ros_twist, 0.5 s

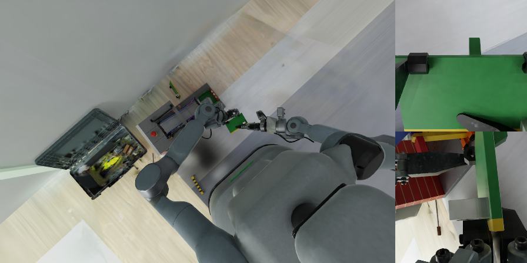R 214 -154 160, 59 62 -52, -32 -41 -85, 4. L 264 -166 160, -33 -42 -85, -14 -87 48, 86. Camera 294 68 1283, 4 -4 -100, -68 -74 0

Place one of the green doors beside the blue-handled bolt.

right_twist: {linear: {x: 0.001, y: 0.000, z: 0.000}, angular: {x: -0.01, y: 0.00, z: 0.00}}
right_gripper: {position: 0.000}
left_twist: {linear: {x: 0.001, y: 0.000, z: 0.002}, angular: {x: -0.01, y: 0.00, z: 0.00}}
left_gripper: {position: 0.101}
